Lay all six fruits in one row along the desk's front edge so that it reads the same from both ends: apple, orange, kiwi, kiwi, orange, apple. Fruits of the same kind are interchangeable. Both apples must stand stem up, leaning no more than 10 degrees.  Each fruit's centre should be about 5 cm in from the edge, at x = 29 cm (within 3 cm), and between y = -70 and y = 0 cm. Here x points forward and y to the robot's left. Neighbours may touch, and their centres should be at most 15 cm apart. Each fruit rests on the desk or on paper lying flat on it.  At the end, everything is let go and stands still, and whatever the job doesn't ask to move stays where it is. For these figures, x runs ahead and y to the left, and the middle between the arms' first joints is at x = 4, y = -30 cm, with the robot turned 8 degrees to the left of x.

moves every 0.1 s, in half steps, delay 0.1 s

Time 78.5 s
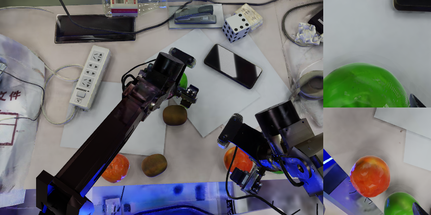C573 R554657266490599512557496582083 L513682323529583547585500447083

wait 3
L500500500500500500460
L500500500500500500460
L500500500500500500460
L500498500500500500460
L498476498500500500460
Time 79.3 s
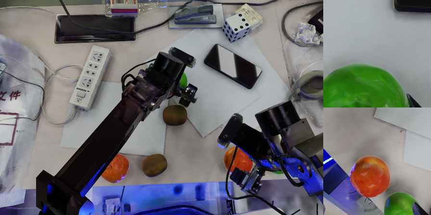C573 R554657266490599512557496582083 L513682323529583547585500447076

L496456497500500500460
L465440468500494500490
L431430438500490500490
L408436422502486498490
L400450421507484497490
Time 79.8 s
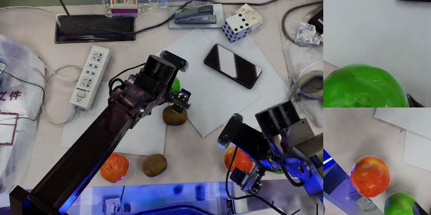C573 R554657266490599512557496582083 L503670312528584547587499450076

R484502514500492498500 L390480415504482499490
R465506529499486496500 L391490413504482501490
R429512559497472491500 L393490411504484499490
R405516582498460489500 L393488411506484499490
R389518593498452489500 L393492411504484499490
